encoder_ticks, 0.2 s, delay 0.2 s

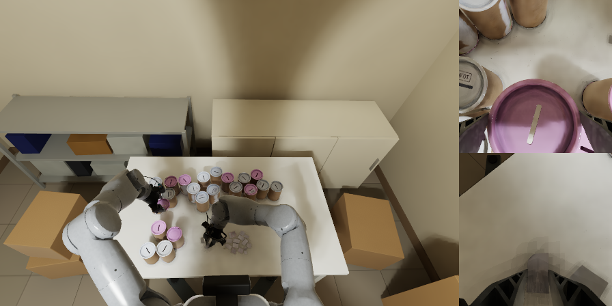R joints -5 -82 -35 -67 40 -5 54, 345 72 42, -33 32 -89, 71 71 -1, 15. L joints 147 56 -100 -73 -83 3 -49, 491 294 177, 13 -32 -94, -93 -37 0, 70. Camera -50 16 1208, 64 -4 -77, -2 -100 3
1988,1113,1655,1282,2501,1991,2668,15,3716,2680,907,1221,1105,2078,1488,70

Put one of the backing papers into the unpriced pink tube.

2098,1191,1659,1264,2531,2071,2735,0,3716,2680,907,1221,1105,2078,1488,55
